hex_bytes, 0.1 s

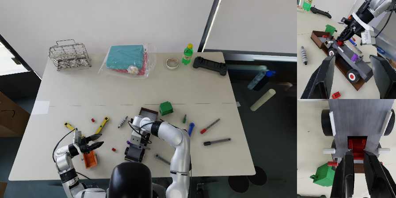R -25 914 335, 7 97 24, -95 -1 30, 14. L -217 857 256, 91 -1 41, 35 -47 -81, 48. Camera 995, 1 88 48, 100 -1 0

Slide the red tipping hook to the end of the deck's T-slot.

7E97FC809800800800FFF8008008008008008006CF
